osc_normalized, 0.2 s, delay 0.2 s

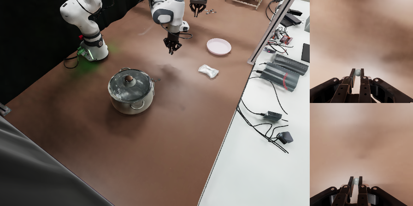R 476 -287 76, 0 -2 -100, 100 -6 0, 14. L 445 201 96, 2 0 -100, -95 -30 -2, 15. Camera 857 -1143 855, -28 47 -84, 85 52 0

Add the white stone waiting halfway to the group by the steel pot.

[-0.012, -0.332, -0.053, 0.000, 0.001, 0.008, 1.00, 0.016, -0.319, -0.031, 0.000, 0.002, 0.134, 1.00]
